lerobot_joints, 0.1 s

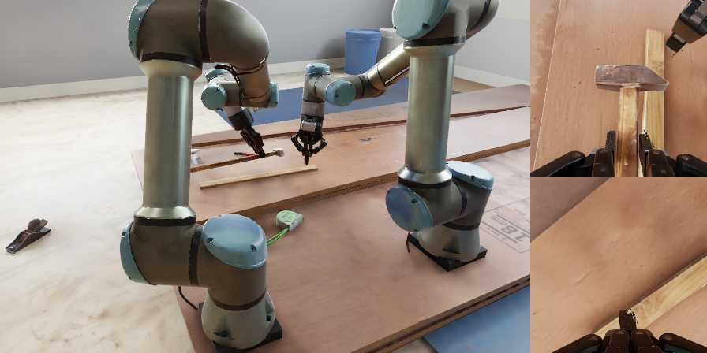R joints 91 -80 118 -129 -86 40, 479 -138 184, 0 7 -100, 62 78 6, 1. L joints 61 -62 95 -124 -117 -121, 556 4 203, -22 -40 -89, -97 1 23, 25. Camera -509 472 737, 80 -37 -47, -41 -91 0
{"right_j1.pos": 91.2, "right_j2.pos": -79.8, "right_j3.pos": 118.0, "right_j4.pos": -128.8, "right_j5.pos": -86.5, "right_j6.pos": 40.2, "right_grip.pos": 1, "left_j1.pos": 60.7, "left_j2.pos": -62.2, "left_j3.pos": 94.7, "left_j4.pos": -123.8, "left_j5.pos": -117.2, "left_j6.pos": -121.0, "left_grip.pos": 28}

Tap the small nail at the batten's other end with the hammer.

{"right_j1.pos": 97.3, "right_j2.pos": -80.6, "right_j3.pos": 122.4, "right_j4.pos": -142.2, "right_j5.pos": -96.5, "right_j6.pos": 39.5, "right_grip.pos": 0, "left_j1.pos": 60.2, "left_j2.pos": -62.2, "left_j3.pos": 101.0, "left_j4.pos": -140.9, "left_j5.pos": -111.8, "left_j6.pos": -122.6, "left_grip.pos": 0}
